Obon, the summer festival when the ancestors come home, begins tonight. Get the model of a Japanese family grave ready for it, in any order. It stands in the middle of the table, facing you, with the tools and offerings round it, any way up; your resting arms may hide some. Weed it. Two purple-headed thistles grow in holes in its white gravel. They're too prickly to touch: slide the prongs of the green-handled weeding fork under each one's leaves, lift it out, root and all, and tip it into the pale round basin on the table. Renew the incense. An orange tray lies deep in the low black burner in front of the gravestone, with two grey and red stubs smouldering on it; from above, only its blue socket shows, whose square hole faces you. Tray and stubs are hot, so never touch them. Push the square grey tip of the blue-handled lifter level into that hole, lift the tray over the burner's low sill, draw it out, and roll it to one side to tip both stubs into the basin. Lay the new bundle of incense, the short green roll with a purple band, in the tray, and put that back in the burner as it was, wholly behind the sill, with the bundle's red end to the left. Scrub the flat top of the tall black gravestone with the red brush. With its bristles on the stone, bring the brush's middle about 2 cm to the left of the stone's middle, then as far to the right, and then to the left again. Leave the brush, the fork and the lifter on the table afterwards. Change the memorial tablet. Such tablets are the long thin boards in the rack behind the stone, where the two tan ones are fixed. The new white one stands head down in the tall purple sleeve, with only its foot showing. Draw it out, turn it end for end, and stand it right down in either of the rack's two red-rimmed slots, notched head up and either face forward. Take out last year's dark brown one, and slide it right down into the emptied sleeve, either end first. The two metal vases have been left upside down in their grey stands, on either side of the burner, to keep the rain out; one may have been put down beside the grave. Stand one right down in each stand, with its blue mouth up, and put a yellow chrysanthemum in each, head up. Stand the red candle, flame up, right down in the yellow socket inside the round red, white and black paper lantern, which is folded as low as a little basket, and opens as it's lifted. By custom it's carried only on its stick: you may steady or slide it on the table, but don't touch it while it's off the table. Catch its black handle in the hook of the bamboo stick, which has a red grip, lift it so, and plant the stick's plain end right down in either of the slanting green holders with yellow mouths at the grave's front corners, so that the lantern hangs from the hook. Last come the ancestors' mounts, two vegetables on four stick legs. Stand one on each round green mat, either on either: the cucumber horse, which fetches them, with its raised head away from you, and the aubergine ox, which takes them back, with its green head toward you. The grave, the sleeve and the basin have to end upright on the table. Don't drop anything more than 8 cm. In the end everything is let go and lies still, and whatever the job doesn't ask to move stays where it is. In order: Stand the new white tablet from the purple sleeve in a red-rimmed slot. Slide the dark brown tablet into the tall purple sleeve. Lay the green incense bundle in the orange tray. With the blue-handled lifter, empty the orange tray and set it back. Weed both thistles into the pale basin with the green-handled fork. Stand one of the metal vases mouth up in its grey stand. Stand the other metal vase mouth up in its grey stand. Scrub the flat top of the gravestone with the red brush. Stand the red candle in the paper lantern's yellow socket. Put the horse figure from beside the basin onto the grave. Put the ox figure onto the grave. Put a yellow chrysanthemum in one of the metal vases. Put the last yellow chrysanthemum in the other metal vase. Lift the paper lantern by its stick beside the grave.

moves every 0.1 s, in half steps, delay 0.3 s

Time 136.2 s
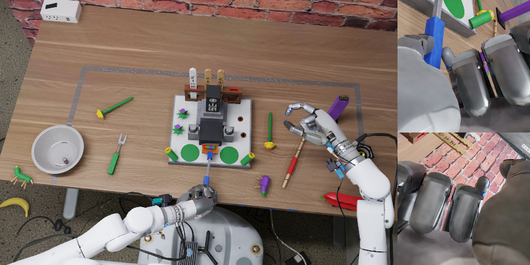C568 R566761368403507522477478405022e597773234 L505823334520541589598497479012e388764256

R542500502500514518500
R540496502500514520500
R542500502498514520500
R530502501497510514500
